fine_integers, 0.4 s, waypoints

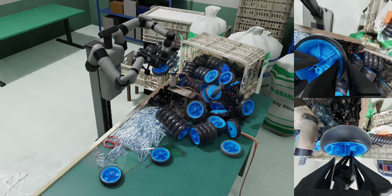R 250 276 358, 25 75 -61, -96 28 -4, 49. L 243 344 338, -23 16 -96, -20 96 21, 21. Camera 1174 -1282 1287, -46 69 -56, 83 56 0
25009,27556,35826,-14017,18311,6431,4935,24254,34404,33845,3282,-28950,-2818,2109

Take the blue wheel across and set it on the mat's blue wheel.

25294,28578,33132,-13995,18338,6550,4972,24266,34398,33846,3256,-28955,-2822,0
